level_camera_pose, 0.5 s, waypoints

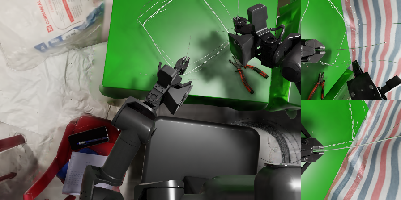R 316 994 343, -25 68 69, 91 -7 40, 4. L 126 990 196, 56 38 74, 82 -13 -56, 3. Camera 1165, 0 100 6, 100 0 0
R579749336475568569591493540004 L532747299556538574582487444003

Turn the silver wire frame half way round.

R574749354487559580590474534000 L552748298548531582588477458000
